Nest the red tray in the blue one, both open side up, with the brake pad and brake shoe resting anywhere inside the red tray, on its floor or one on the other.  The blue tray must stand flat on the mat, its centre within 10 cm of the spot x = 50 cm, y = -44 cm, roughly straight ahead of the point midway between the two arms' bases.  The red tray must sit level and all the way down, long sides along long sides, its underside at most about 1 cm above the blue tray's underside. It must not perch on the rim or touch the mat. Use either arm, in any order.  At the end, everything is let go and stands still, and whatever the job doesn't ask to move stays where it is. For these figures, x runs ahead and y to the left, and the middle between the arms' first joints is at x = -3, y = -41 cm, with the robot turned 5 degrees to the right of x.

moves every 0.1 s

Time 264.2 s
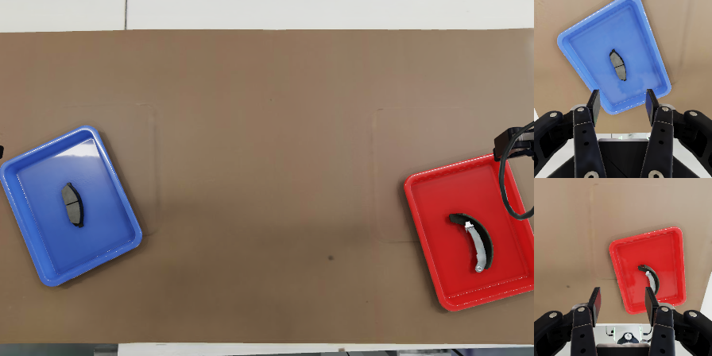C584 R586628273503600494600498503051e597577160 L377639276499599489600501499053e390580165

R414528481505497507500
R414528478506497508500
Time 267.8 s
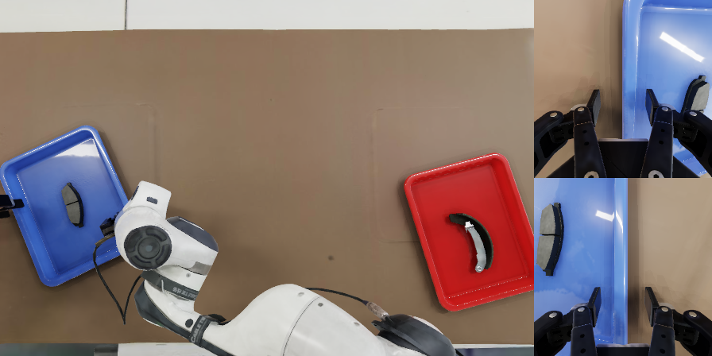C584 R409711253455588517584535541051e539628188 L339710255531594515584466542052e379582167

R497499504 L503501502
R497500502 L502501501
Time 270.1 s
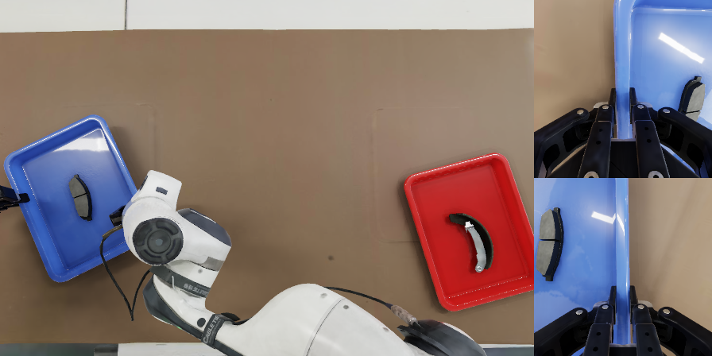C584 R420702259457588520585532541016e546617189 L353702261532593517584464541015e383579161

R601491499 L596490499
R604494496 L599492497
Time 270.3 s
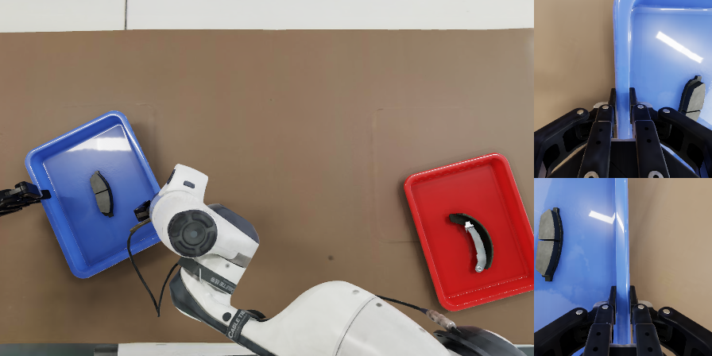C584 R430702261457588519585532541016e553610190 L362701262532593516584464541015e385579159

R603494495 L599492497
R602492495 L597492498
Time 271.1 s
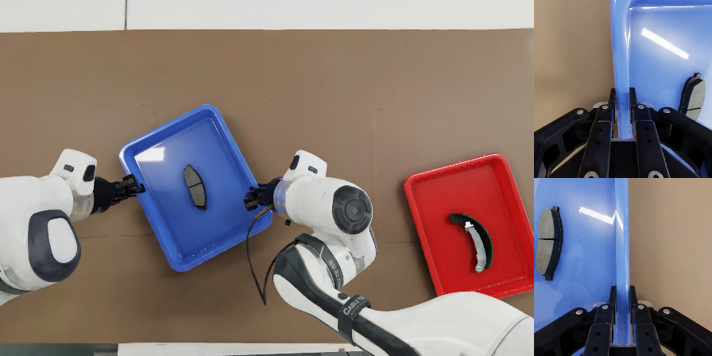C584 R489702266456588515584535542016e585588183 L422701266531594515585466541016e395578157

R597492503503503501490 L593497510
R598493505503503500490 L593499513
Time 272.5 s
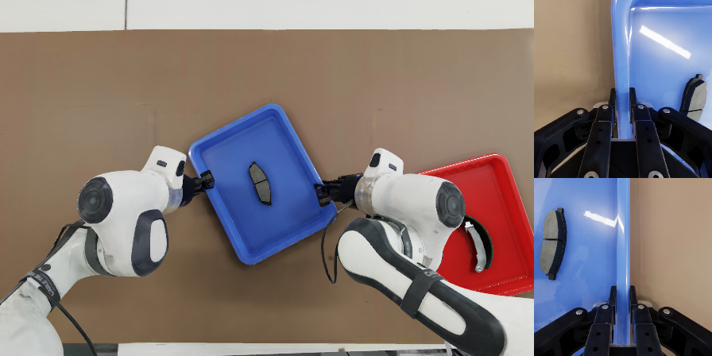C584 R524709268455588516583535542016e597583178 L457710269532594514584465541016e404583171

R506506501502503500490 L502502506
R506505501502503500490 L502502506
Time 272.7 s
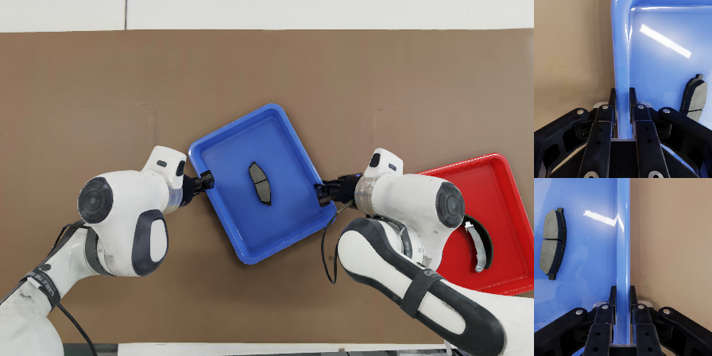C584 R524709268455588516583535543016e597583178 L457710269532594514584465541016e404583171

R506505501502503500490 L502502506
R506504501 L502501505
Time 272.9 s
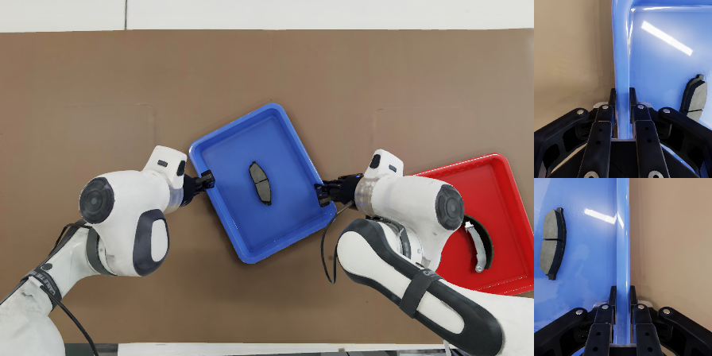C584 R525710268455588517584535542016e597584178 L457711269532594515584465541016e404583171

R505503501 L502500504
R505502501 L501499503
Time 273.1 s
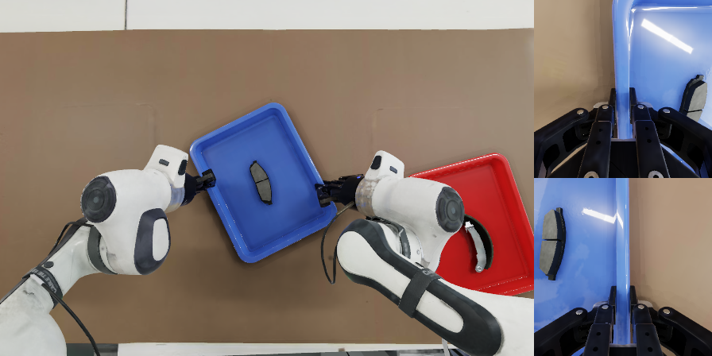C584 R525710268455588518584535541016e597584178 L458711270531594515585465540016e404584172

R504501501
R503501500
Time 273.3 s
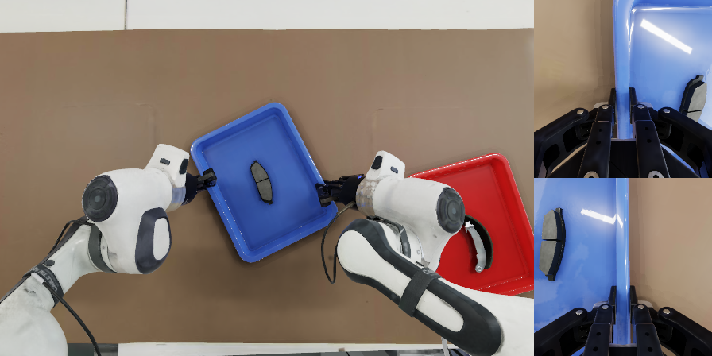C584 R525710268455587518584535541016e597584178 L458711270531594515585465540016e404584172

R502500500
L498499500
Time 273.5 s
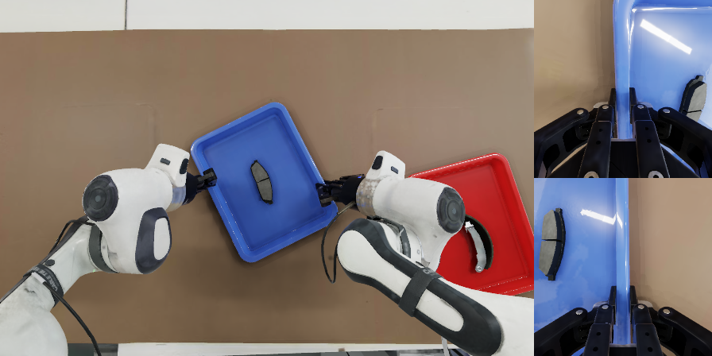C584 R526710268455587519584535541016e597584178 L458711270531594515585465541015e404584172

L498499500
L498499500
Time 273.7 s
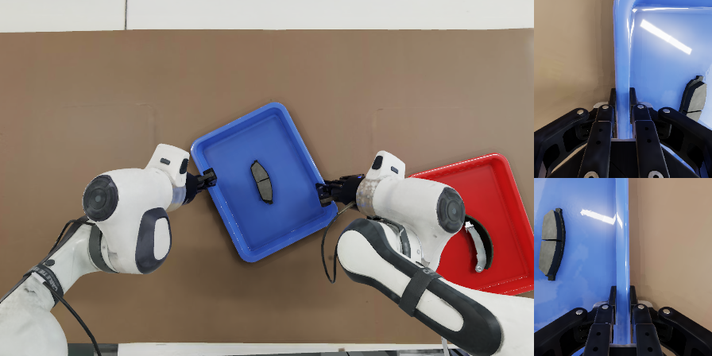C584 R526710268455587519584535541016e596584178 L458711270531594515584465541015e404584172

L498499500
L498499500
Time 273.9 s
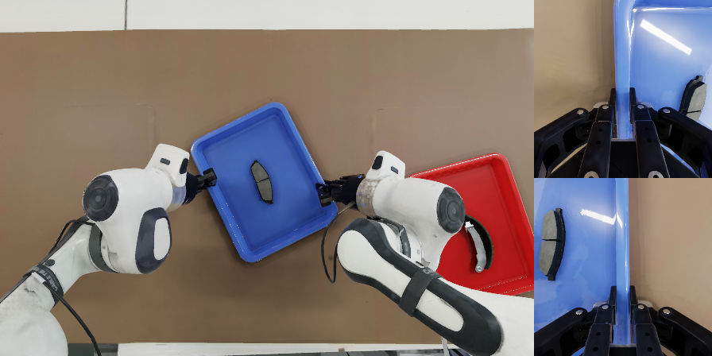C584 R526710268455587519584535541016e596584178 L458711270531594515584465541015e404584172

L498499500
L498499500
R501500500500500499540 L498499500500500500537
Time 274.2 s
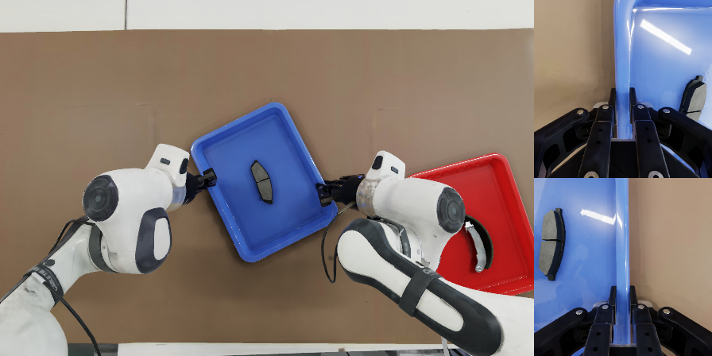C584 R526711268455587519584535541016e596584178 L458711270531594515584465541015e404584172

R501500500500500499540 L498499500500500500537
R501500499500500500540 L498499500500500500537
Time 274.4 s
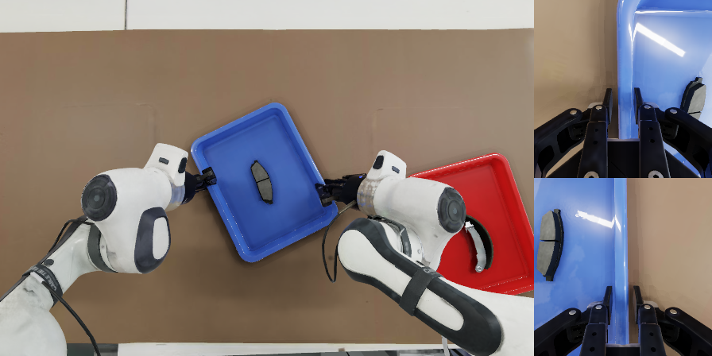C584 R527711269456588519585534540032e597584178 L457711271531594515584465542032e404584172

R499499498499499500540 L500499498500501500527
R500488495500499500540 L502491495500501500514
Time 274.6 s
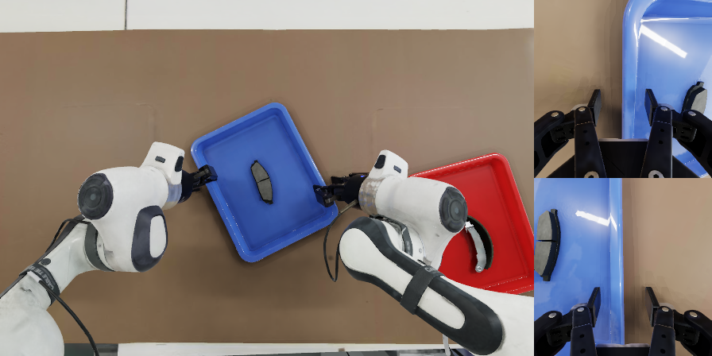C584 R527711269456588519585534540058e597584178 L456711271531594515584466542052e404584172

R504478493500499499535 L502483492
R496462489501500496522 L494469489
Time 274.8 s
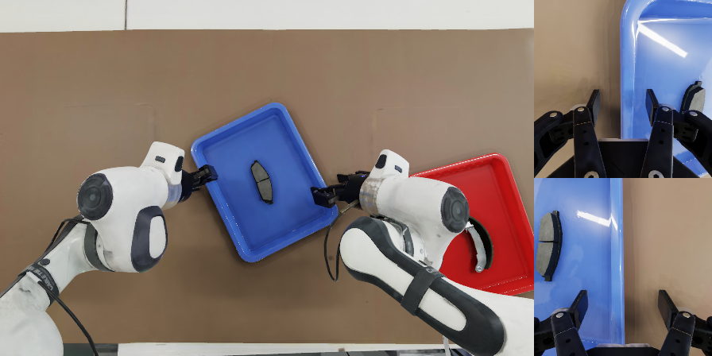C584 R528709269456588520585533541082e596583176 L456709272531594516584465542053e403583171

R487449485502502492509 L487457484
R469456485503504489500 L475451479
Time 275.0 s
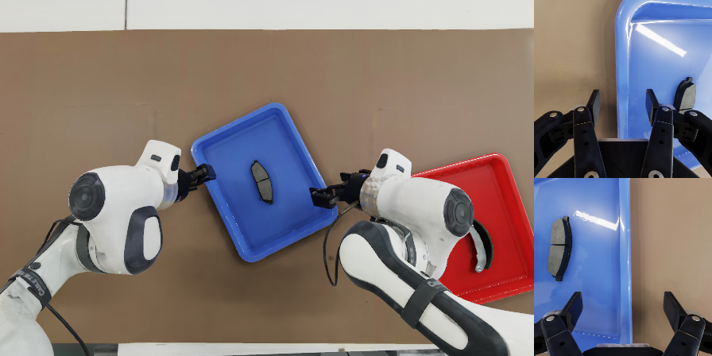C584 R527705269457588521585532541087e594581173 L456706271531594516584465541053e403582169

R469469486502503489500 L477463479
R460484487502504489500 L472466475
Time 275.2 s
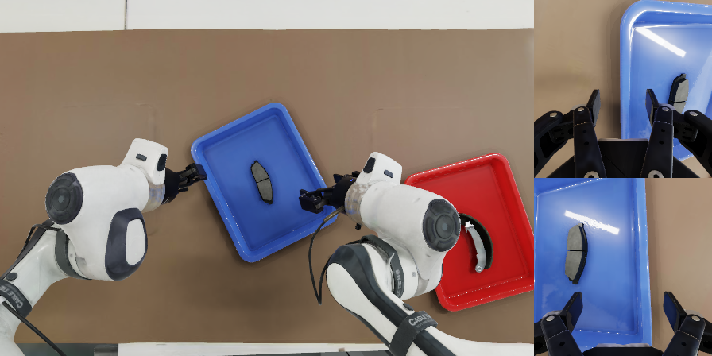C584 R521697268463590524588526540087e590579166 L452698271531594516584465542053e401580163

R470496492501503492500 L481480477
R464500498502504491500 L480483477
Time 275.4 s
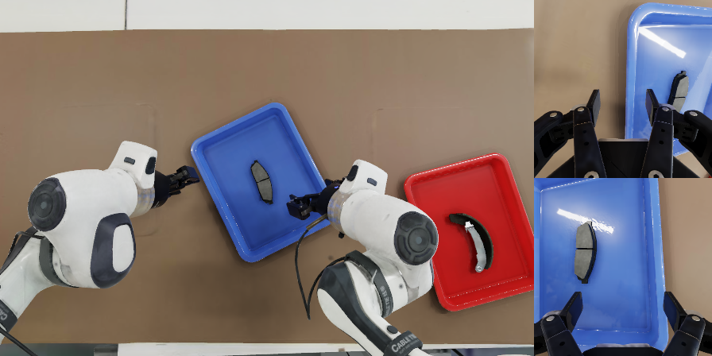C584 R515696264470592526590518539087e589579165 L448694268531594516583465543053e399578158

R470499503502503494500 L486490481
R454499506502504492500 L483489481
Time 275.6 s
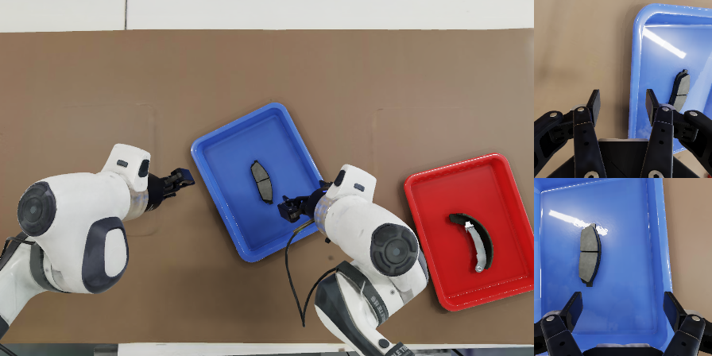C584 R511695264474592529591513538087e588579165 L446692267531594516583465543053e398578155

R443509509502504491500 L484489482499503500500
R433518513502505489500 L484489482499503500500
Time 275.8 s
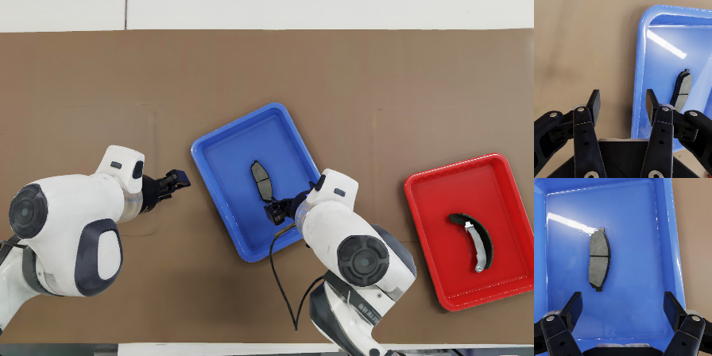C584 R506694264479592532592508537087e587580167 L444691266531594516583465544053e398577154

R441534519501504492500 L489491484500504500500
R454547525500503494500 L494494486500504500500
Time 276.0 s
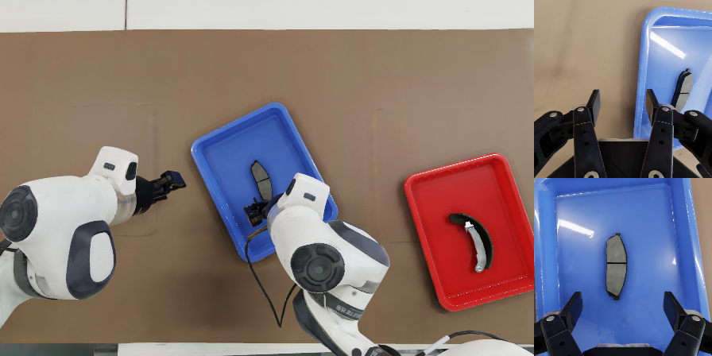C584 R495697264485593534593502536087e583583174 L442690265531594516583465544053e397577152

R473552529499503496500 L497497487500504500500
R485550529499502498500 L499498489500504500500
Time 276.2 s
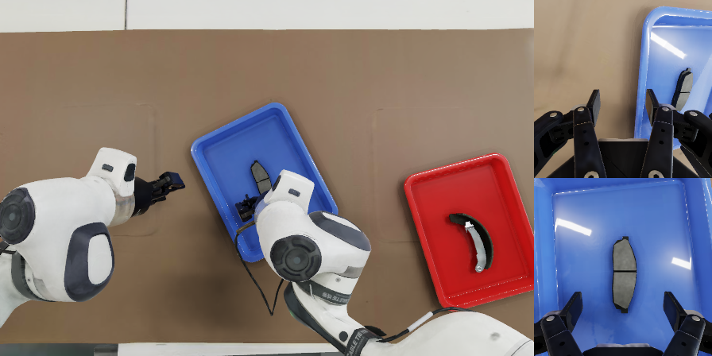C584 R492704266487593534594501535087e580588181 L442690265531594516583465544053e397577151

R490539525 L499499489500504500500
R491528520 L499498490500504500500
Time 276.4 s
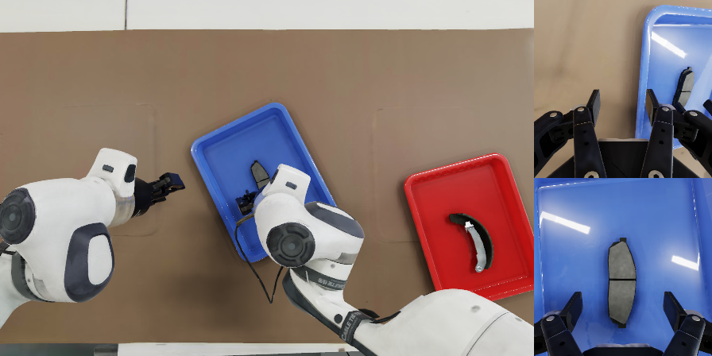C584 R492710269488594532594500535087e579591185 L441690264530594516584466543053e397577151

R491516515 L500498491500503500500
R491510511 L500497493
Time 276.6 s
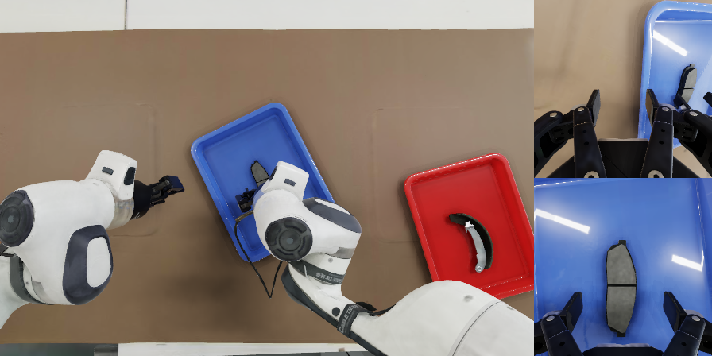C584 R491711270488594532594500535087e578592187 L441690263530594515584466542053e397577150

R492506509 L501498496
R493506508 L502499498
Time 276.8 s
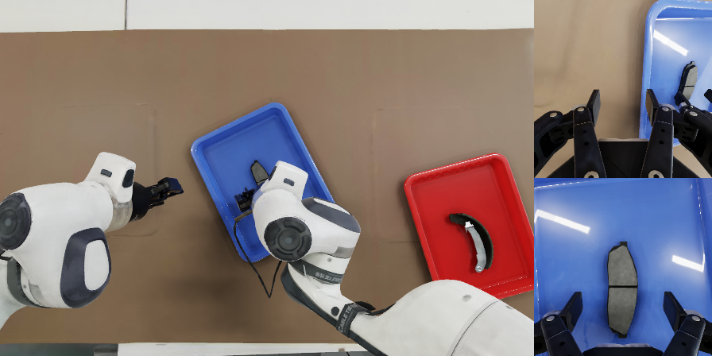C584 R491711270488594532594500535087e578592187 L441689262530594515585466541053e397576149

R494506508 L502500500
R495507508 L503501501
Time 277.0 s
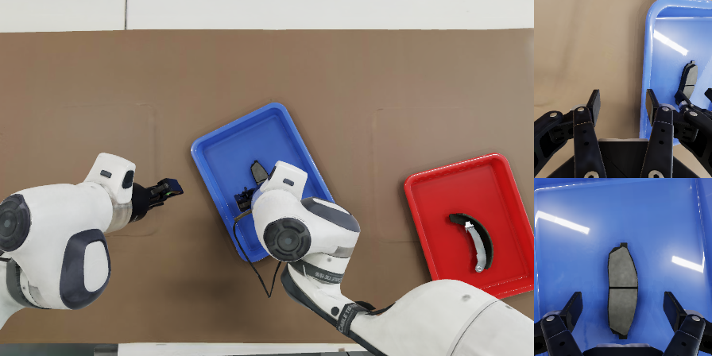C584 R491711270488594533594500535087e578592187 L441689262530594515585466541053e397576148

R495507507 L503501501
R496506505 L502501501
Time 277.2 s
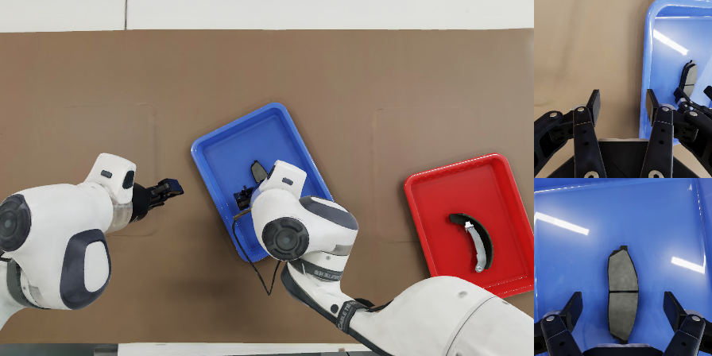C584 R490712271488593534594500534087e578593188 L441689262530594515585466541053e397576148

R497504503 L502501502
R498501502 L501501502
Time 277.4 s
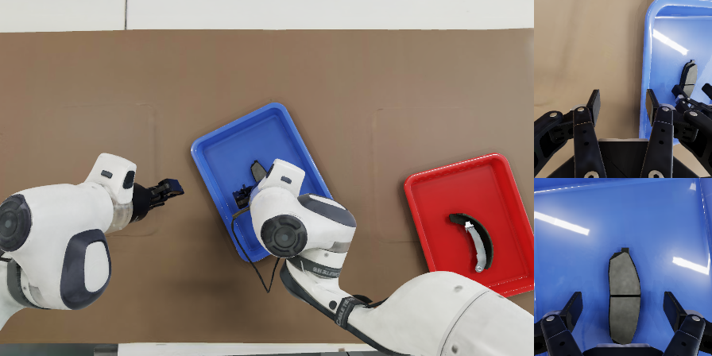C584 R489713272488593533594500534087e577594190 L441689262530594515585466541053e396576148

L501501502
R501498499 L501501502
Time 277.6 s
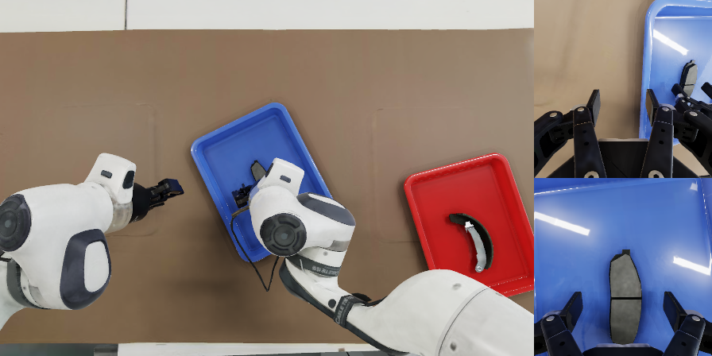C584 R489713272487593533594501534087e577595190 L441689262531594515585466541053e396576148

R502498498 L501501502
R502498498 L501501502
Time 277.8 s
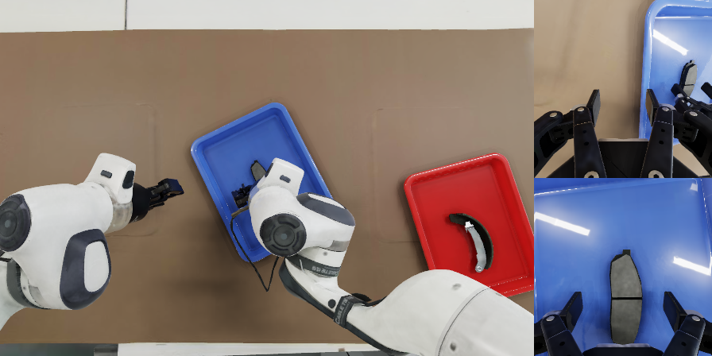C584 R489713272487593533594501534087e577595190 L441689262531594515585466541053e396576148

R502498498 L501501502
R502498498 L501501502
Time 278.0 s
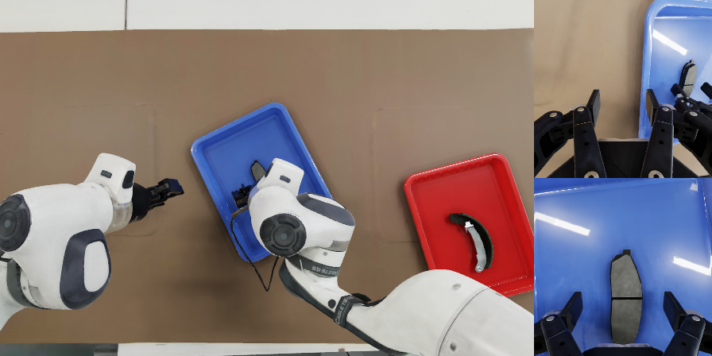C584 R489713272487593533594501534087e577595190 L441689262531594515584466541053e396576148

R502498498 L501501502
R502498498 L501501502
R503498499 L501501502
R503498499 L501501502
R503498499 L501501502
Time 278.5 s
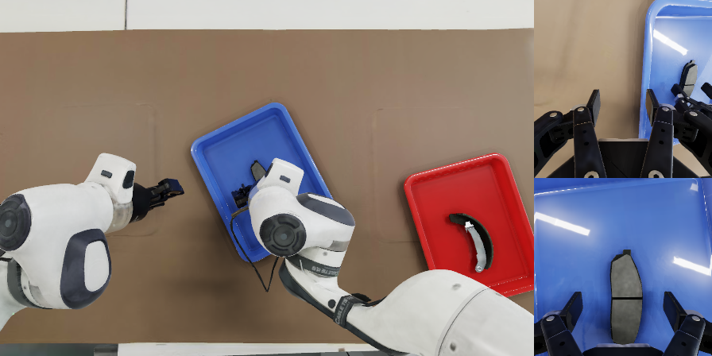C584 R489713272487593533594501534087e577595190 L441689262531594515584466541053e397576149

R503498499 L501500502
R503498499 L501500502
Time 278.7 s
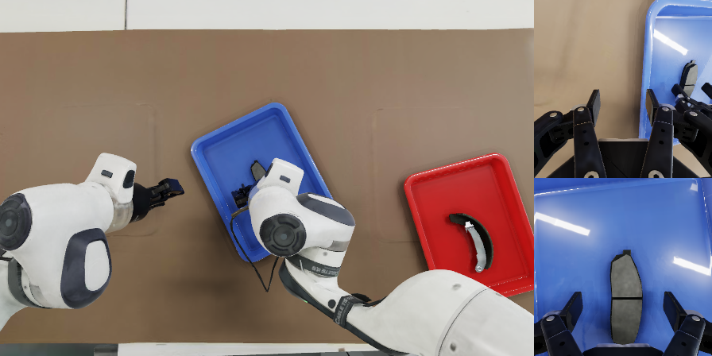C584 R489713272487593534594501534087e577595190 L441689262531594515584466541053e397576149

R503499498 L501499502
R503499498
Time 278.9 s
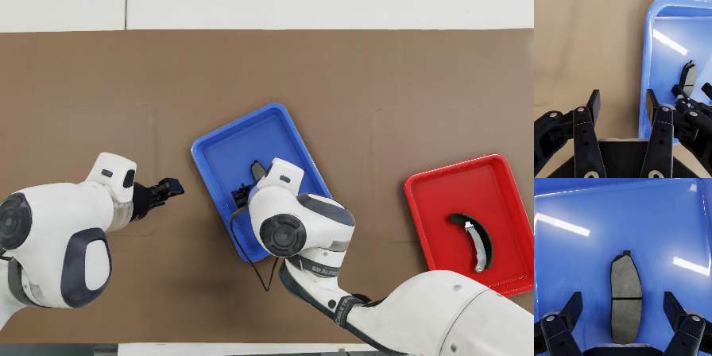C584 R489713272487593534594501534087e577595190 L441689262531594515584466541053e397576149

R503500498
R502501498
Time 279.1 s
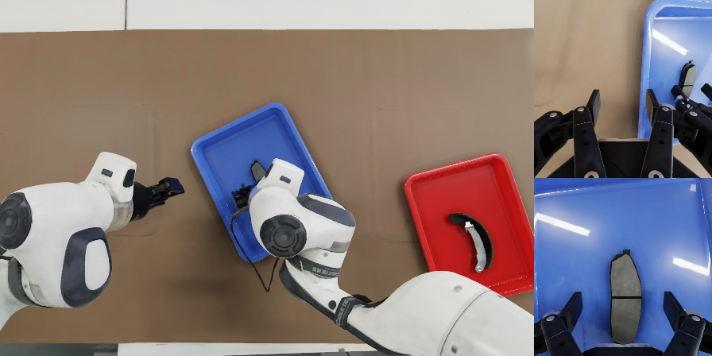C584 R489713272487593534594500534087e577594189 L441689262531594515584466541053e397576149

R502501499
hold
